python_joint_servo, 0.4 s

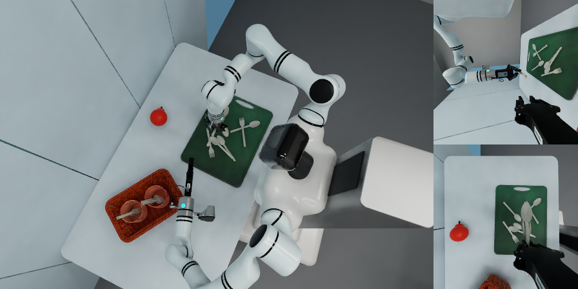R joints 71 81 -136 -93 -99 -87 -16, 297 -123 205, 1 -1 -100, -100 4 -1, 9. L joints -17 -81 140 71 2 54 53, 323 58 258, 32 -94 -14, 3 16 -99, 28. Camera 138 242 1312, 11 -26 -96, -92 -39 0
right.servo_j([1.231, 1.418, -2.381, -1.625, -1.729, -1.516, -0.287])
right.gripper.move(0.009)
left.servo_j([-0.300, -1.418, 2.440, 1.235, 0.039, 0.934, 0.933])
left.gripper.move(0.028)

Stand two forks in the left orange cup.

right.servo_j([1.340, 1.448, -2.317, -1.550, -1.665, -1.593, -0.199])
right.gripper.move(0.000)
left.servo_j([-0.327, -1.507, 2.439, 1.161, 0.025, 0.969, 0.935])
